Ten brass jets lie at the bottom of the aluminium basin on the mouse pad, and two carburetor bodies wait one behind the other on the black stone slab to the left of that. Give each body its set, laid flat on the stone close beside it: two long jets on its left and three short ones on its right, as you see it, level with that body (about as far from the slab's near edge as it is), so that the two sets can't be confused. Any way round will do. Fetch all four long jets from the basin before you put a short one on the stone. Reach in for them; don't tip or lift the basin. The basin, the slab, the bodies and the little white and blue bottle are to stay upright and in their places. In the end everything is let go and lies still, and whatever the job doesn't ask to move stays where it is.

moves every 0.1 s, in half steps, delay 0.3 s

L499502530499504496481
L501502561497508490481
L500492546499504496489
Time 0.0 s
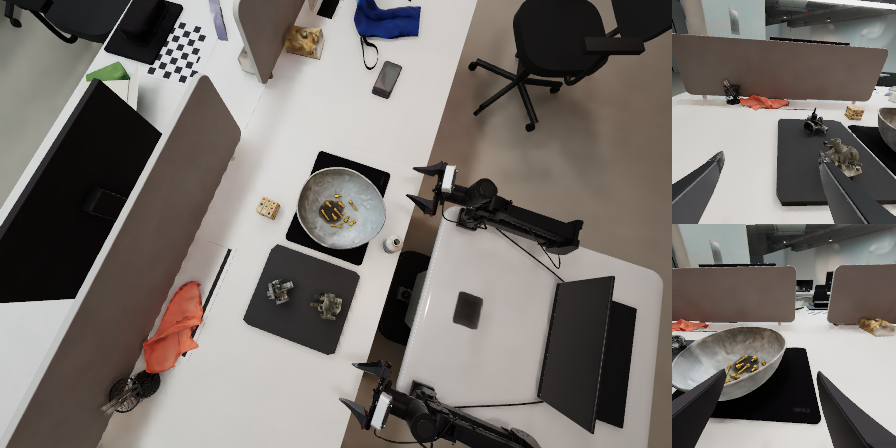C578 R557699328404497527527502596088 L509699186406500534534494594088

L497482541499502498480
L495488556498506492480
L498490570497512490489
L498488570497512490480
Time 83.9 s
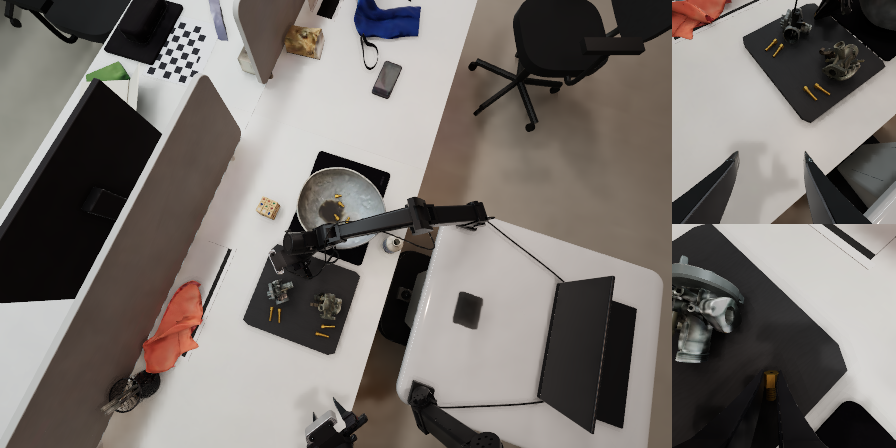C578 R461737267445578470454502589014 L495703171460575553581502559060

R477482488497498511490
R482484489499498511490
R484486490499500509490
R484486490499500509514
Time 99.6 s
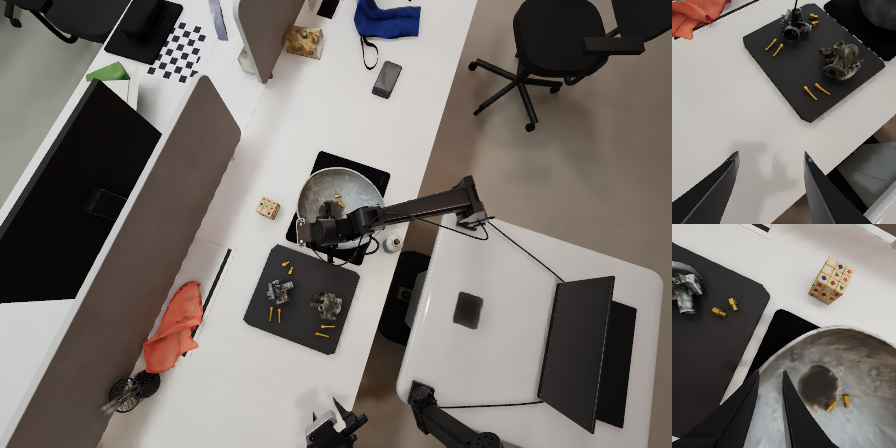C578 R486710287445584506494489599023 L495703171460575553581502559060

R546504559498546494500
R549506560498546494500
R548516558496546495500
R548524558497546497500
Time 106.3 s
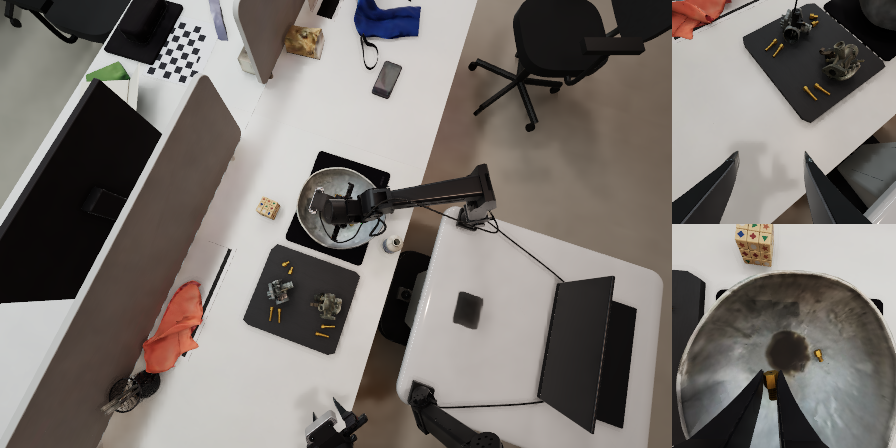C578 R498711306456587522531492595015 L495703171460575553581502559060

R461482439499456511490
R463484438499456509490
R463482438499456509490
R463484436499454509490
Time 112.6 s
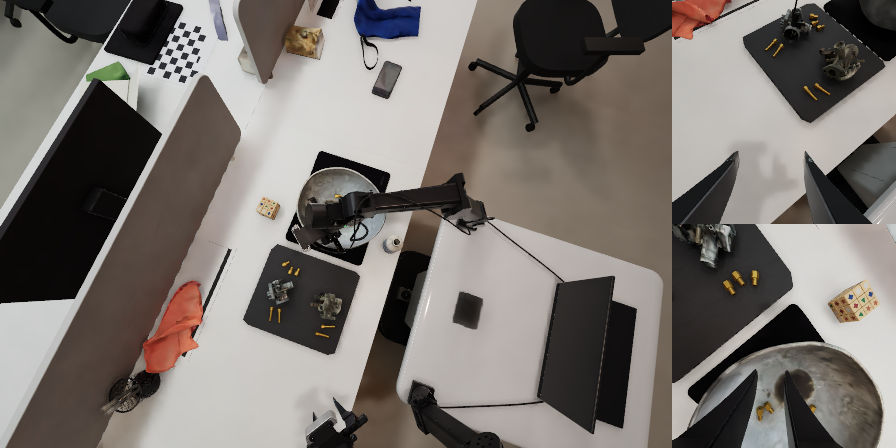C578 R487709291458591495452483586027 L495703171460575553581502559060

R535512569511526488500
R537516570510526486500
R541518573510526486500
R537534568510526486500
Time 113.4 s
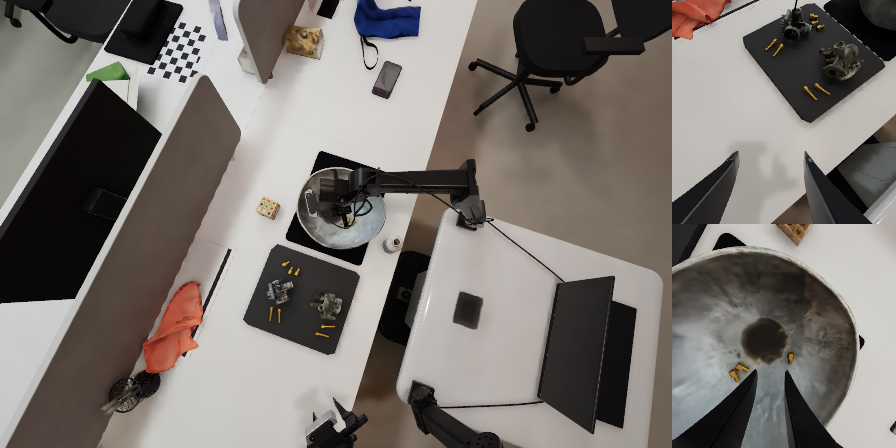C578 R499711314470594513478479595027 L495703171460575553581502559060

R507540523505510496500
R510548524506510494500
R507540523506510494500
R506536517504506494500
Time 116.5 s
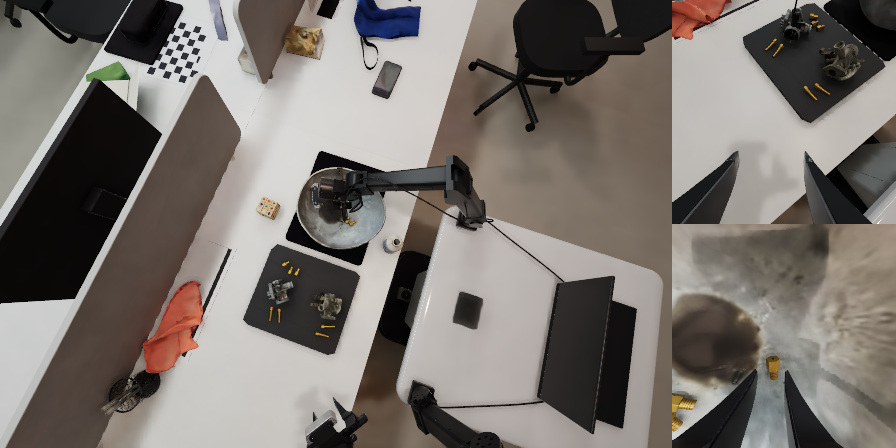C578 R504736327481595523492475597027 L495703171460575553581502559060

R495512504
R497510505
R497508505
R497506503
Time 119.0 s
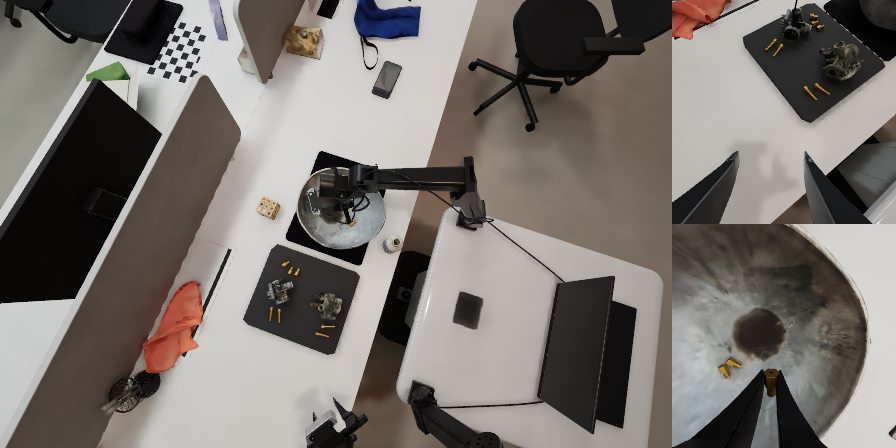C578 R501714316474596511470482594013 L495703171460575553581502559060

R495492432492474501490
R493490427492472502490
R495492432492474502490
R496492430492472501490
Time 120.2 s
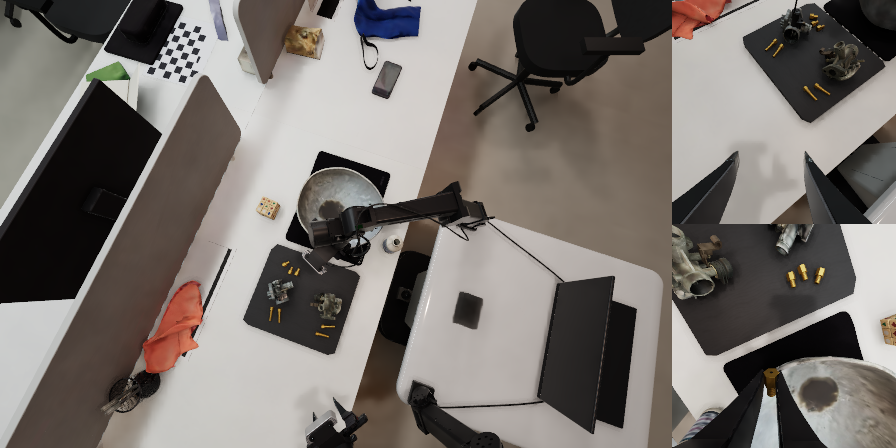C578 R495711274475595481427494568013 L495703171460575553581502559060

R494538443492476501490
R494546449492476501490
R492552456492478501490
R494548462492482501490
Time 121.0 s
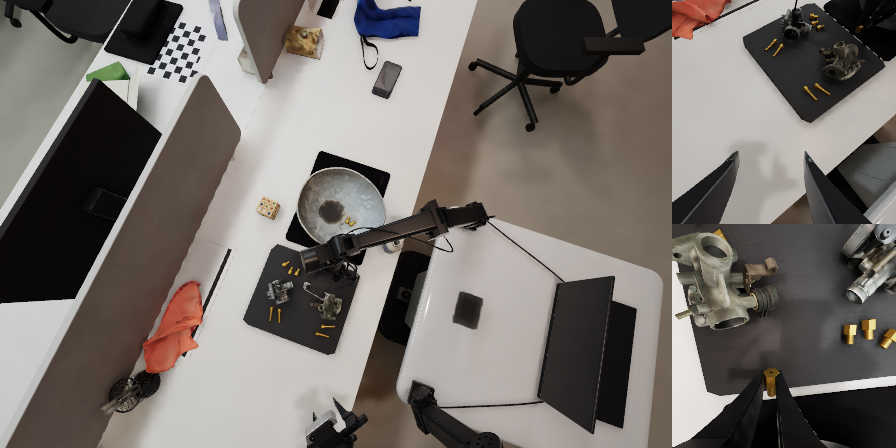C578 R494729256486594468411502546013 L495703171460575553581502559060

R497506484496496501490
R499506485
R499504484
R499506485
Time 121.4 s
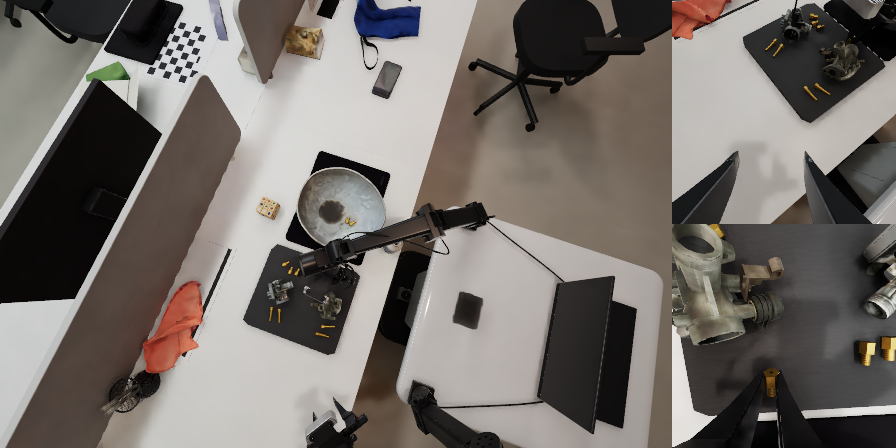C578 R493734254487593466410503543013 L495703171460575553581502559060

R500508487
R498504488
R499500490
R499498490
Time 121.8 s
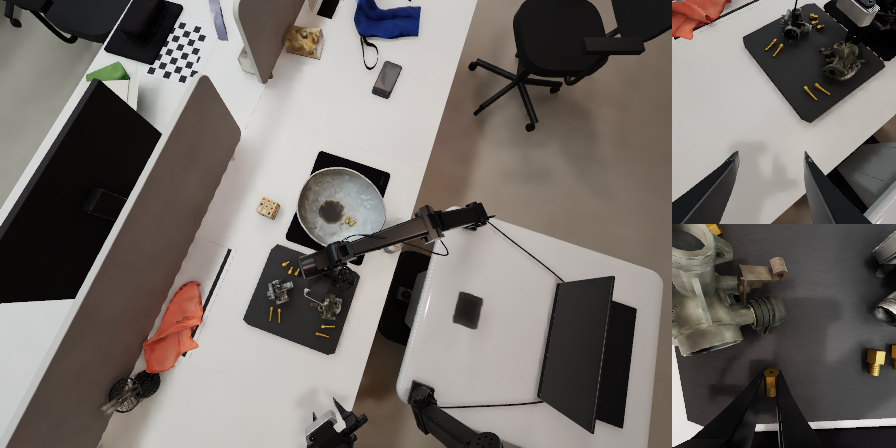C578 R493737252488593466409503542014 L495703171460575553581502559060

R497494490497498503514
R499494492498498501507
R502492493498498501505
R502492493
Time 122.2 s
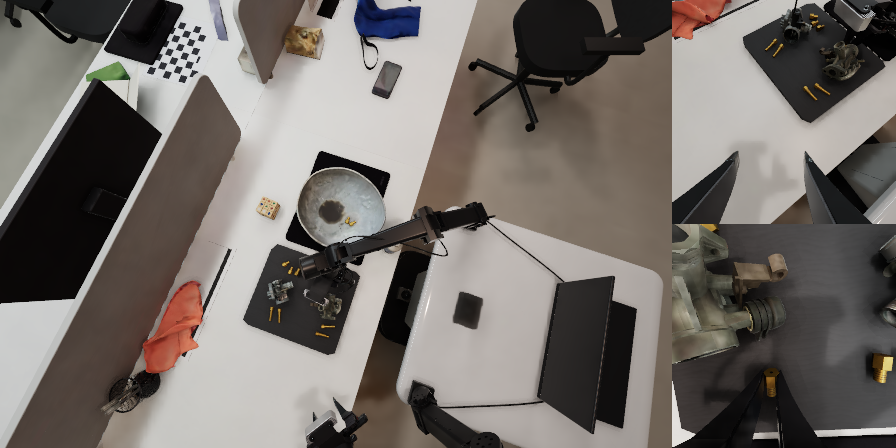C578 R493738252488593466409503542014 L495703171460575553581502559060

R504492492
R502490493
R503492495
R501492497
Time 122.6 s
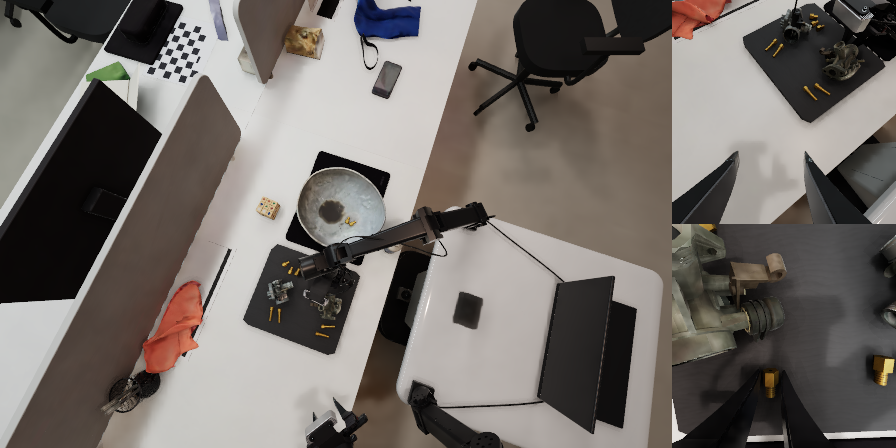C578 R492739251488593466409503541021 L495703171460575553581502559060

R499494498
R499494498
R499494498
hold
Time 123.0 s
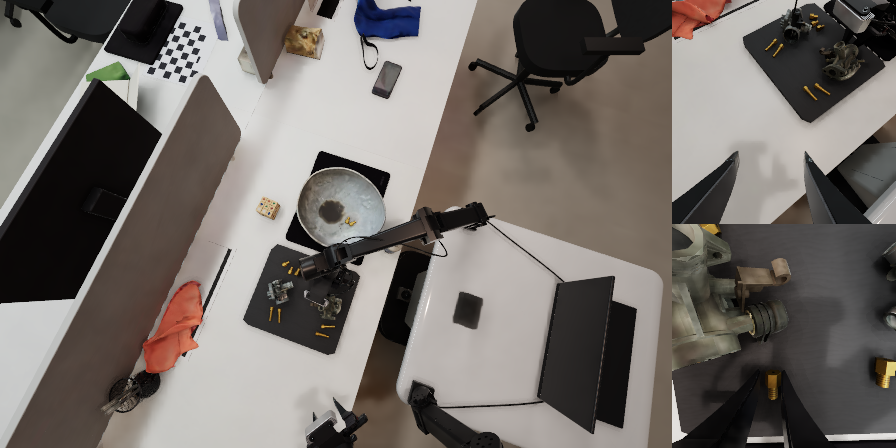C578 R493738251488593465409503541021 L495703171460575553581502559060

hold
hold
hold
hold
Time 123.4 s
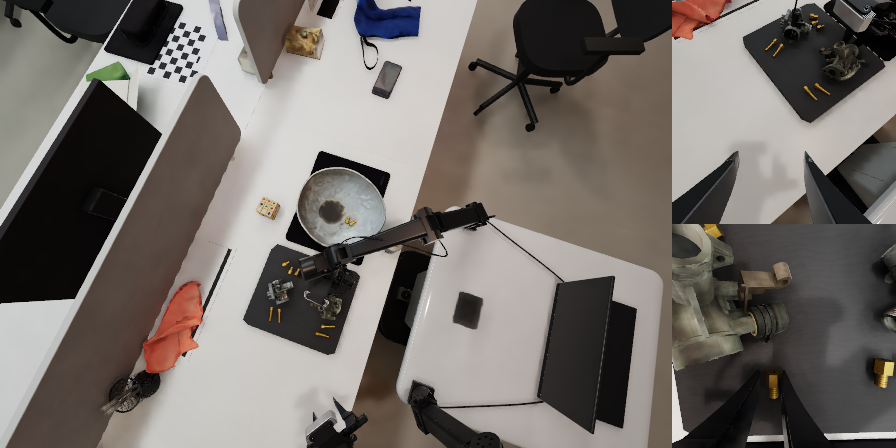C578 R493738250488593465409503541021 L495703171460575553581502559060

R502478508500504500500
R506456513
R508428525500520500500
R511416534501534497500
R512422542503542495500
R512434544502544493500
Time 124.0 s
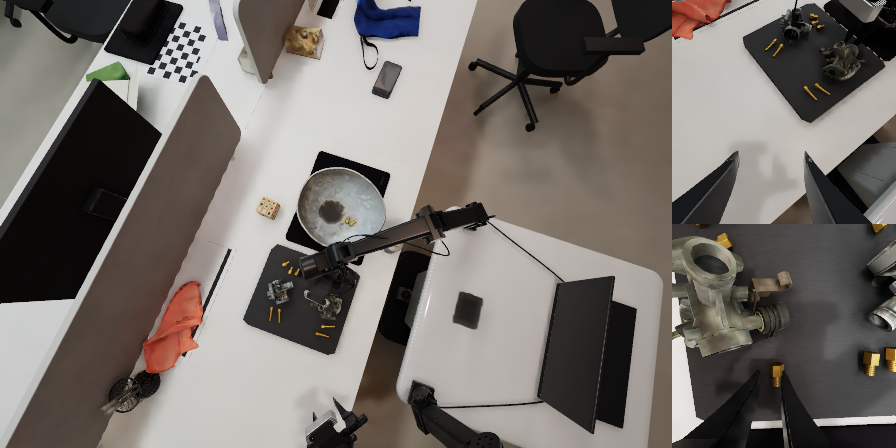C578 R493734251487593465409503541021 L495703171460575553581502559060

R516448549502546493505
R515454554503546495505
R517470558503546495509
R516484562503544495507
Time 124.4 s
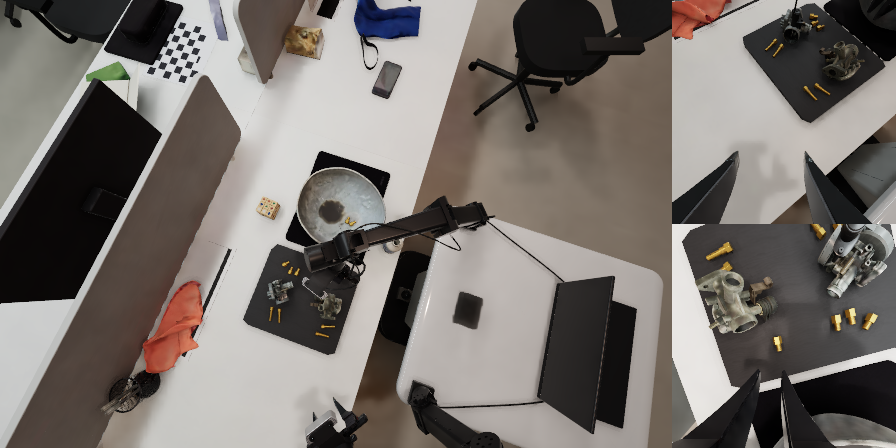C578 R495718257481593468420504559021 L495703171460575553581502559060

R515496565503544495510
R513498565501546497507
R514502563501546497500
R512504563502546499500
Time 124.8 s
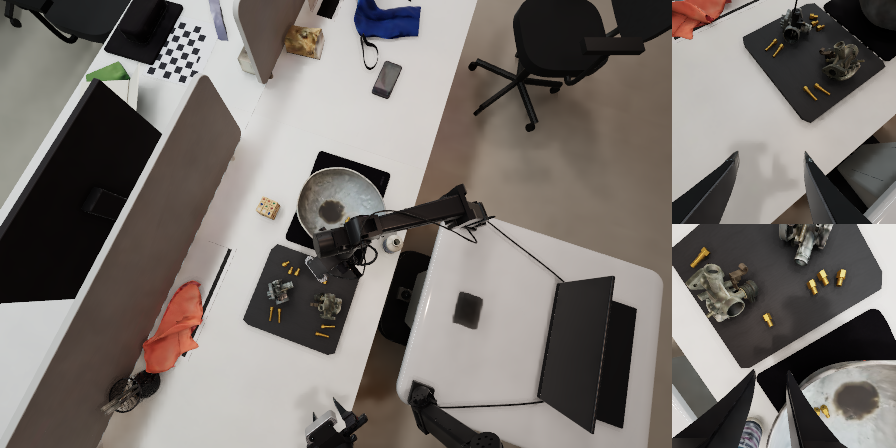C578 R501710268476594475441507580032 L495703171460575553581502559060

R512506563502544499500
R513506565499544498500
R513508567499544498500
R516510568499546498500
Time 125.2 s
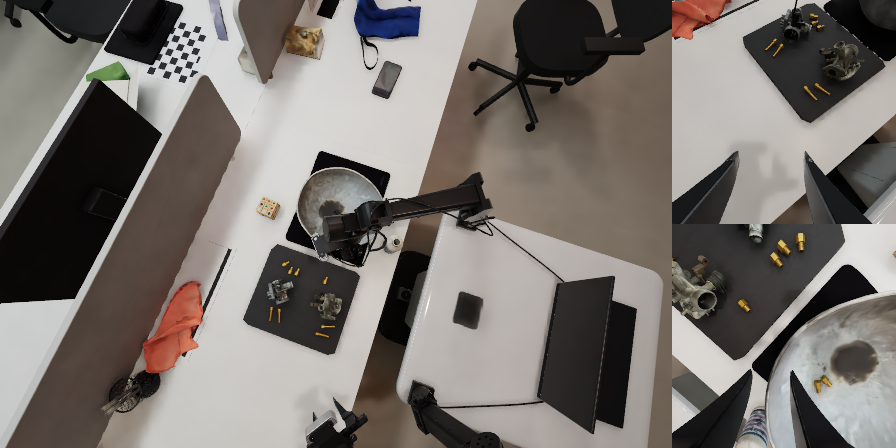C578 R505710279473594481465508593036 L495703171460575553581502559060

R516520568502546499500
R515528567502544499500
R512546561501544497500
R507556554499542498500
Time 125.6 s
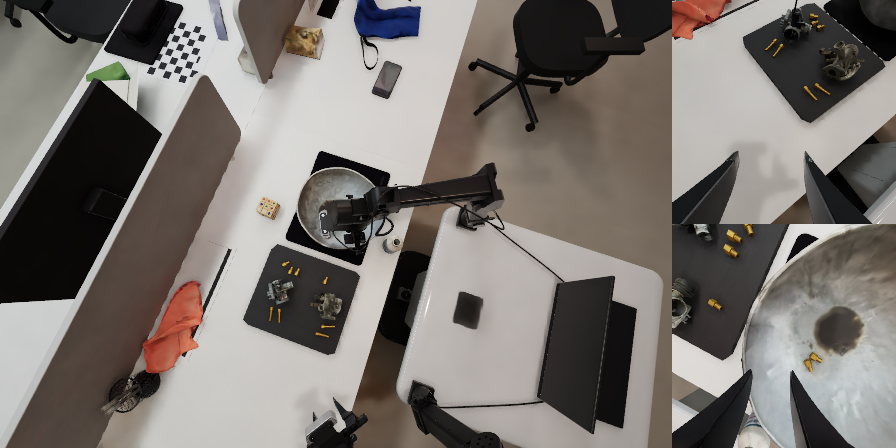C578 R510710290471595487491510599036 L495703171460575553581502559060

R502546537500530500500
R497540528503524501500
R495540525503520503500
R497542524503518501500
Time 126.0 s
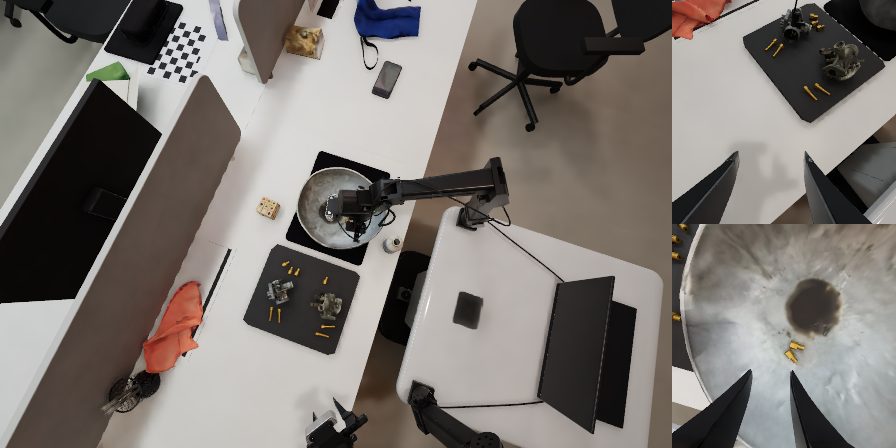C578 R514717299471595493513511598036 L495703171460575553581502559060

R497536522503516501500
R495526518503512501500
R497524516504508501500
R497524516504506501500
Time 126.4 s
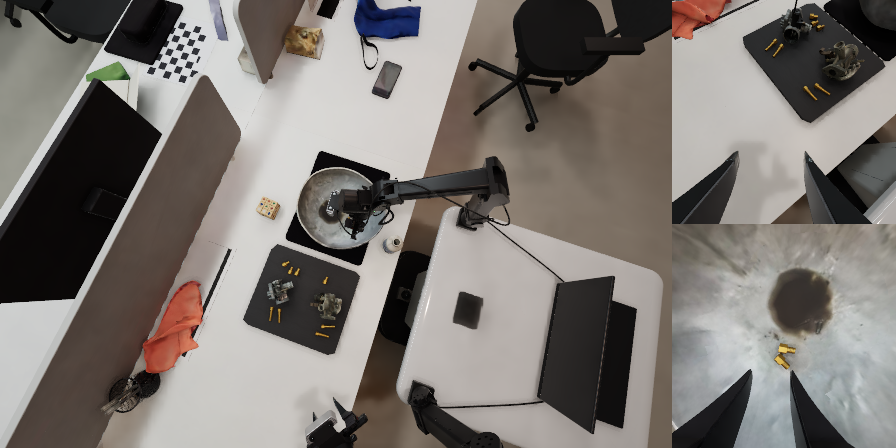C578 R515724302470595496525512596036 L495703171460575553581502559060

R496524514
R496526514
R498526513
R498526513
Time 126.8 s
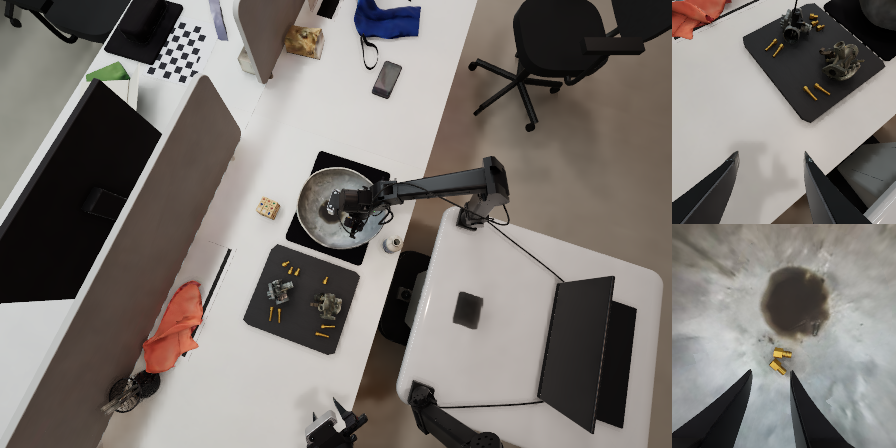C578 R514728304469595497529512595036 L495703171460575553581502559060

R497520511
R499514511
R499512511
R499510509
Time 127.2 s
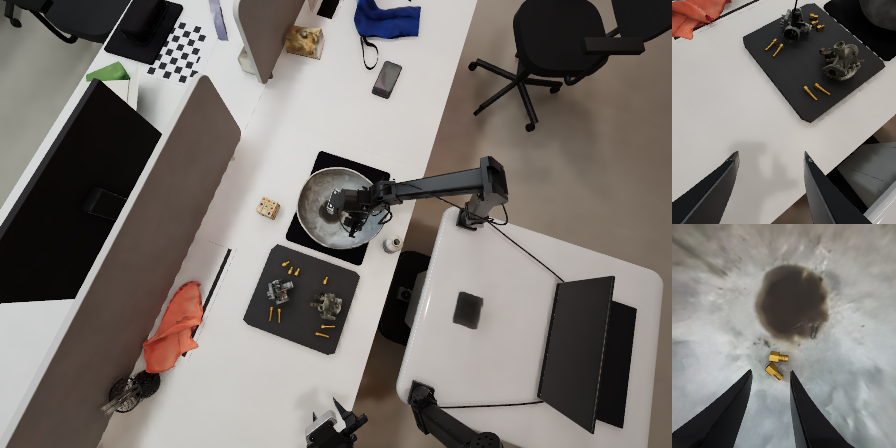C578 R514730305469595497529512595036 L495703171460575553581502559060

R499510509
R501510508
R500508506
R499506504
R499504503
hold
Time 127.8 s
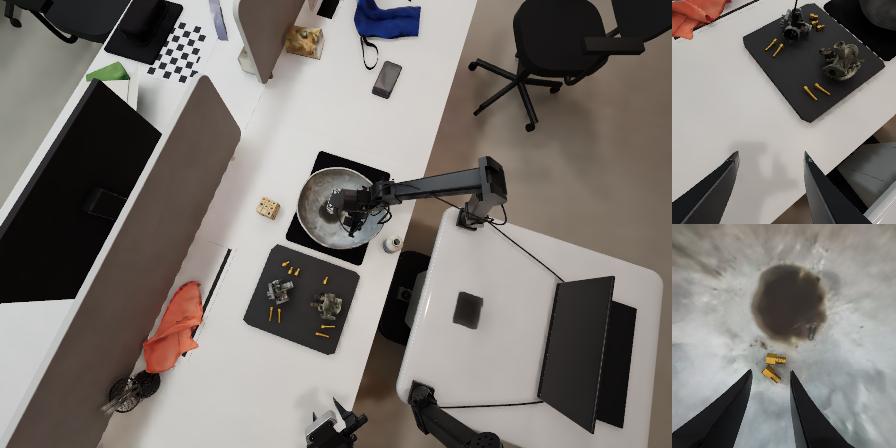C578 R514731305469595498530512595036 L495703171460575553581502559060

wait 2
R499508498498506492500
R497516499493510485500
R499520496492514482500
R503520495492514482500
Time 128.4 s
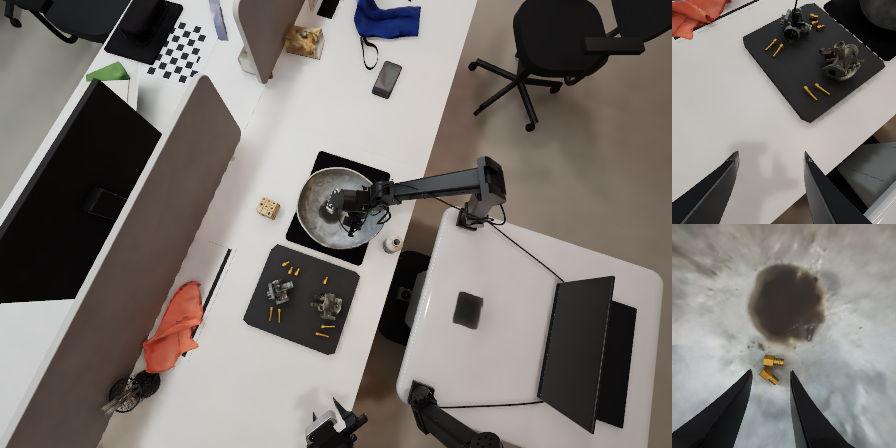C578 R514732306470595499531511595036 L495703171460575553581502559060

R502520493494510487500
R503518495496506493500
R501514496
R499512496
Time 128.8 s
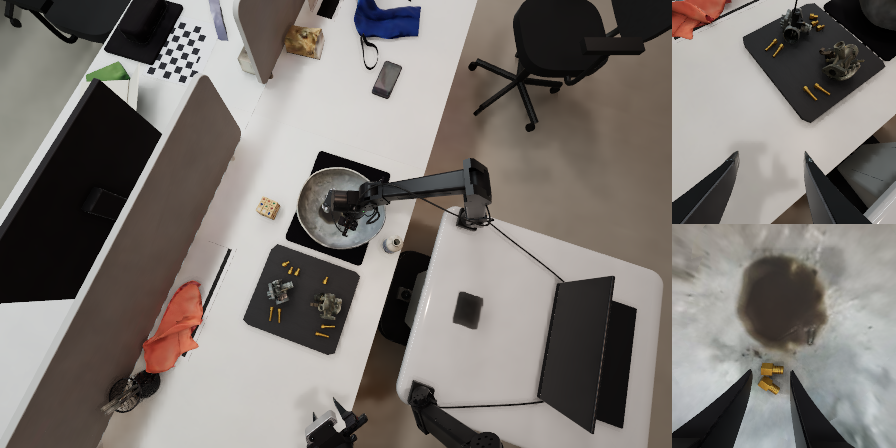C578 R513736306479598498538510592036 L495703171460575553581502559060

R499514496
R499514496
R499512496
R501508496
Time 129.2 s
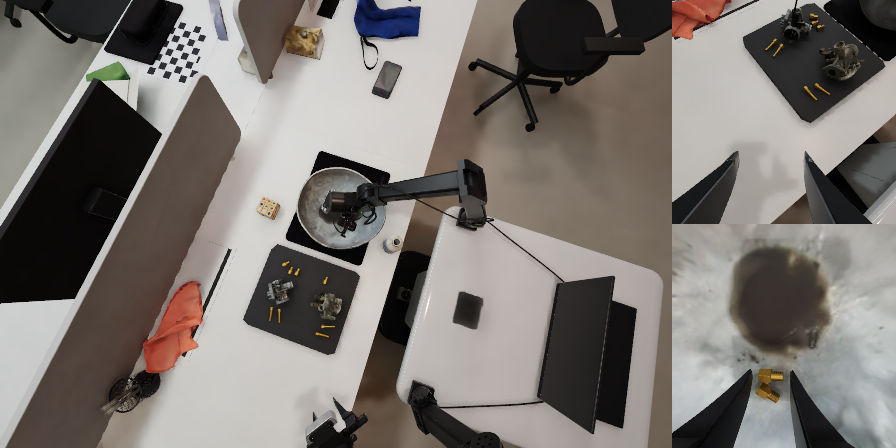C578 R513739306480598498540510591036 L495703171460575553581502559060

R501508496
R501506496497500499462
R501506496497500499462
R503504495497500499476
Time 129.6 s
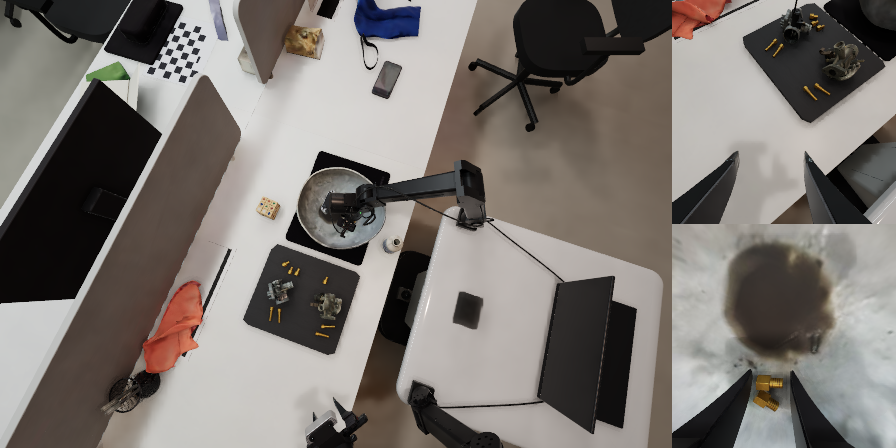C578 R512740306480598498540510591037 L495703171460575553581502559060

R503504495497500499477
R503504495497500499477
R503504495
R503504495
R503504495
R503504495
R503502495
R502478493498498501490
R503452489498494501490
R501418479503480503490
R498392473508468510490
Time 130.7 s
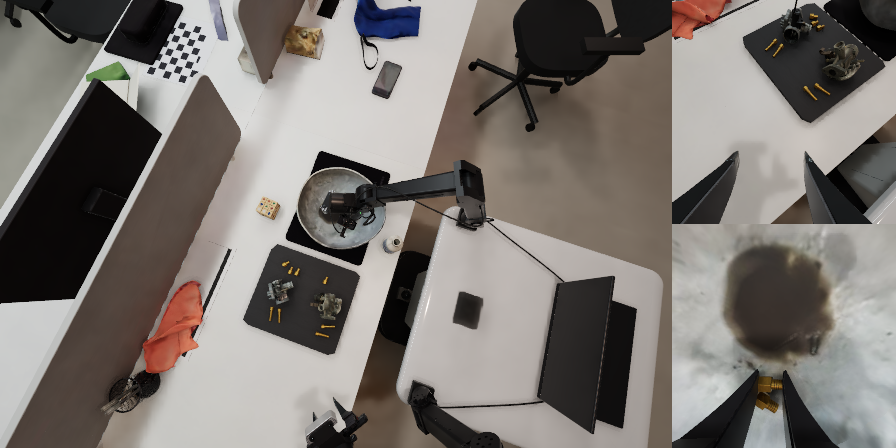C578 R512741306480598498540510591023 L495703171460575553581502559060

R498396469510462511490
R500410468510460511490
R500424466510458511490
R498430463511458513490
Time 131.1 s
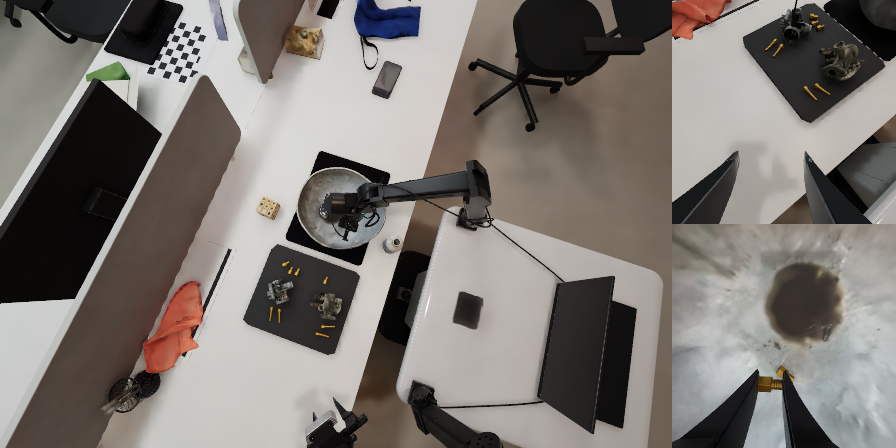C578 R511727301478597495527511596023 L495703171460575553581502559060

R493442454509458514490
R492454448507458515490
R490468444505458515490
R489476440505458515490
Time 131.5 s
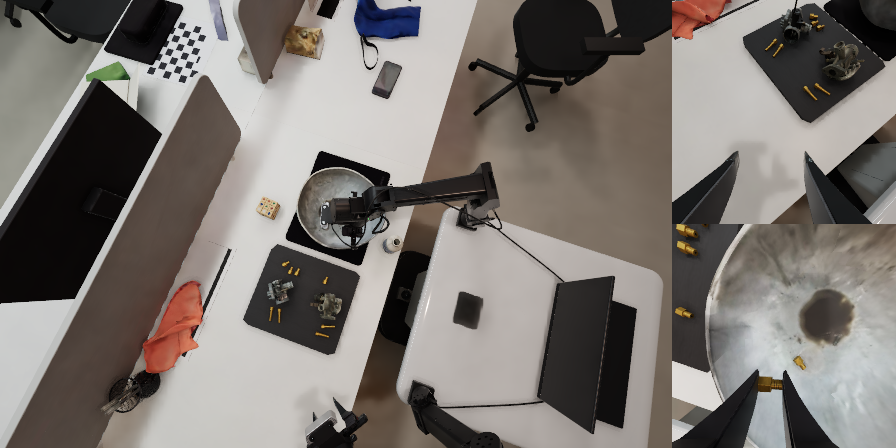C578 R510715293473596492501508600023 L495703171460575553581502559060

R486478437504458518490
R483480436502458518490
R484488438499458517490
R483492436499458517490
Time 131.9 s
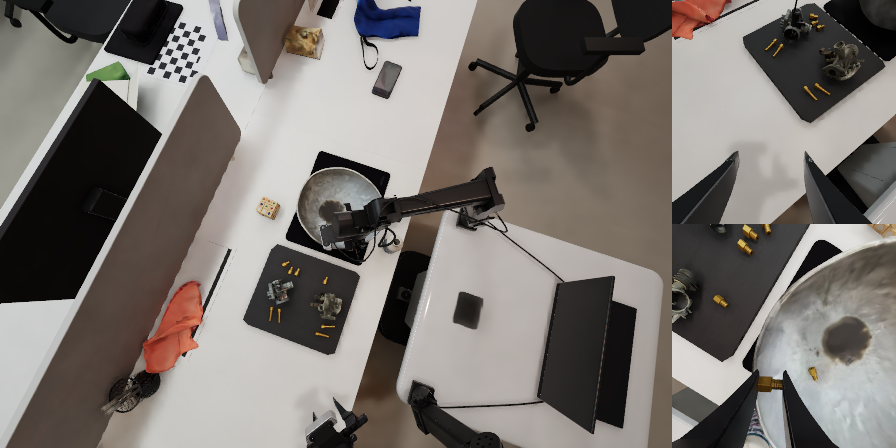C578 R508712282468594487475504597023 L495703171460575553581502559060

R483502436499458517490
R485510435497458516490
R485526442497458516490
R485536448497458516490
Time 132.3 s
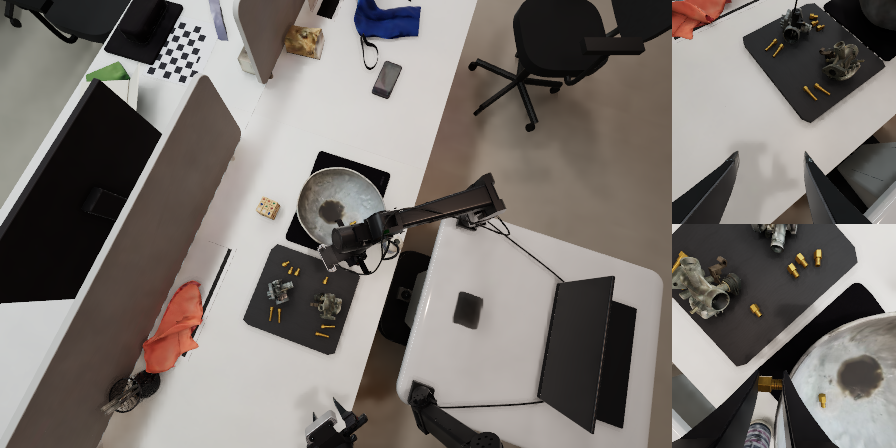C578 R506712270465591478450502587023 L495703171460575553581502559060

R486548452495460516490
R486552456493460517490
R488532468494472515490
R485524473495478512490
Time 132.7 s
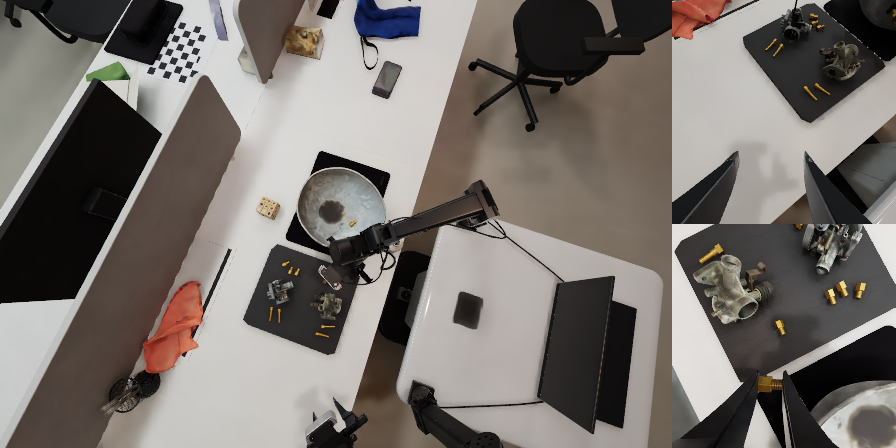C578 R504719260466588467430499571023 L495703171460575553581502559060

R485522473495480510490
R489528474496482508490
R491522478498484507490
R492506482498488507490
